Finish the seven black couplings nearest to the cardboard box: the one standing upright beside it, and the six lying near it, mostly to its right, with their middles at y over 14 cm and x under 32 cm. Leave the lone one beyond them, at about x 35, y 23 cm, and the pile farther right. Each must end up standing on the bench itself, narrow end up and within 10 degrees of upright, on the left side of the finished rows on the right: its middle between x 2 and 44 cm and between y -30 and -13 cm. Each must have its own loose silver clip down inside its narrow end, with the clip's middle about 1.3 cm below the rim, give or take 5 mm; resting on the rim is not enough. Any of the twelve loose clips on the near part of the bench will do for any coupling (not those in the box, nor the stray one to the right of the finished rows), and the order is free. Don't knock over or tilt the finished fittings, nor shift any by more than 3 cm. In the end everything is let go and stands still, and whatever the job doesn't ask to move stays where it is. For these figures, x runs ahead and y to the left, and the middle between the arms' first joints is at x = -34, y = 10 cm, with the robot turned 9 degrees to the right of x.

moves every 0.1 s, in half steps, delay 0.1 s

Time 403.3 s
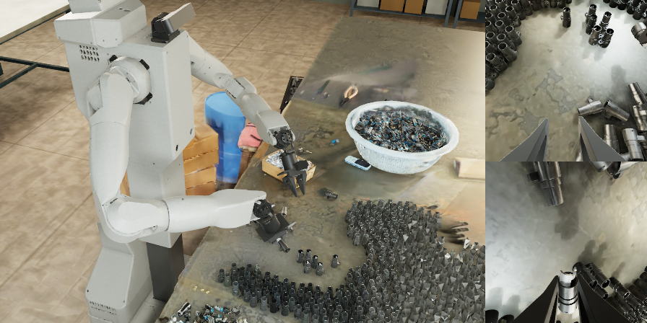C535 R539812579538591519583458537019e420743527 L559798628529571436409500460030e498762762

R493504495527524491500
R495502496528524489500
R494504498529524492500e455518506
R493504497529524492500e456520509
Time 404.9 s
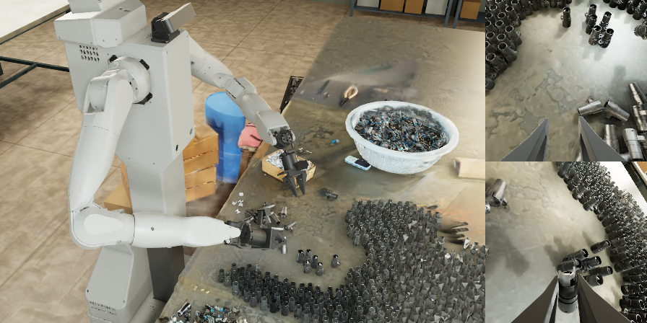C535 R541808577583547531555444438019e394754534 L559798628529571436409500460030e498762762

R497514503526528493500
R499514504526528493500
R498514506526526493500e476544547
R497512503526528493500e475546550
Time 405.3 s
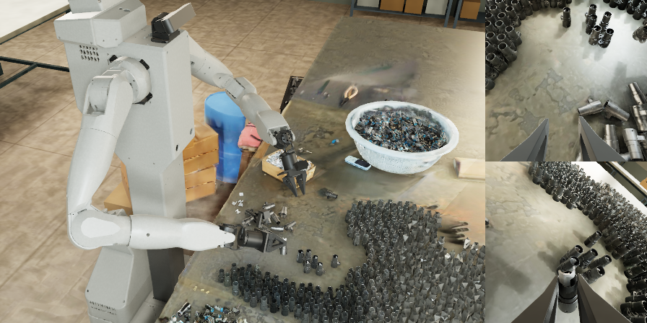C535 R542809576590536522538454419019e390761540 L559798628529571436409500460030e498762762

R497516503528530494500
R495518509528528494500
R497516507526528493500
R497512501526530495500
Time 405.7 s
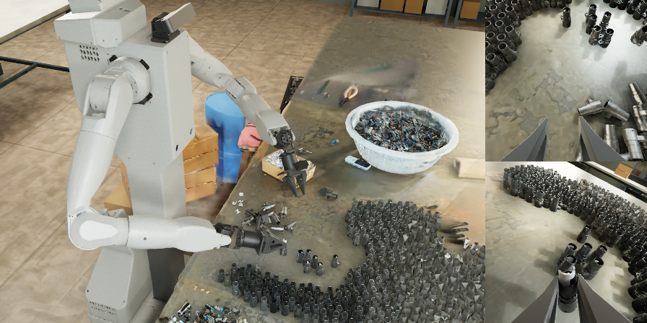C535 R542810576596528509518469407019e386768549 L559798628529571436409500460030e498762762

R499512502526530495500
R499512504526528493500
R498512506526528493500
R499514504526530495500
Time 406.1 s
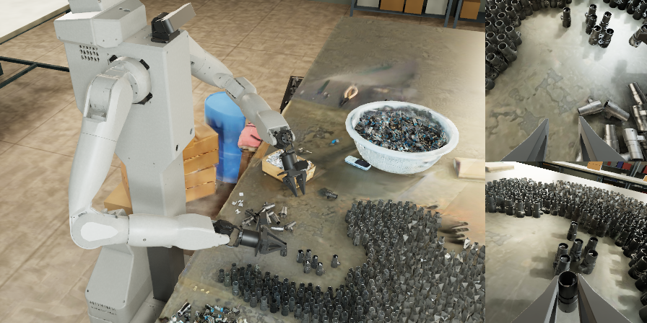C535 R542811575597522494497486401019e384775559 L559798628529571436409500460030e498762762

R499524502520526497500
R501532503516518497500
R500540500509510499500
R499540497504504500500e503516531
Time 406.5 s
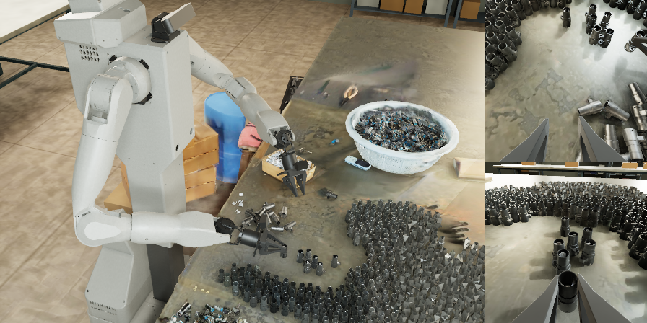C535 R542815575596521482482499402019e384781569 L559798628529571436409500460030e498762762

R500524496e501510520
R499512497
R499504504499502502514
R499502502497502501513
